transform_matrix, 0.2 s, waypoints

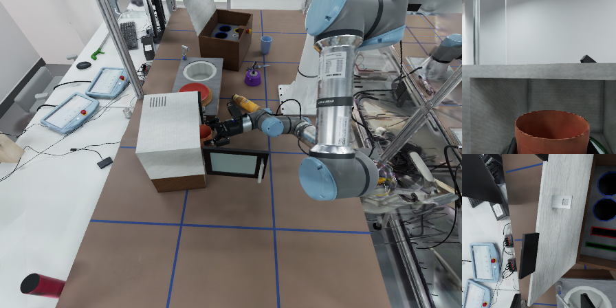R 667 -420 537, 27 8 -96, -96 11 -26, 71. L 527 486 229, 92 40 -2, 40 -92 1, 73. Camera 380 1125 1014, 2 -57 -82, -100 -4 0
right matrix: -0.083 -0.959 0.271 0.667 -0.991 0.108 0.077 -0.420 -0.103 -0.262 -0.959 0.537; gripper: 0.071
left matrix: 0.014 0.397 0.918 0.527 0.013 -0.918 0.397 0.486 1.000 0.006 -0.018 0.229; gripper: 0.073

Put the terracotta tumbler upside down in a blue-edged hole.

right matrix: -0.009 -0.852 0.523 0.605 -0.928 0.202 0.313 -0.329 -0.372 -0.482 -0.793 0.532; gripper: 0.087
left matrix: 0.069 0.391 0.918 0.462 0.115 -0.917 0.382 0.429 0.991 0.079 -0.108 0.279; gripper: 0.033
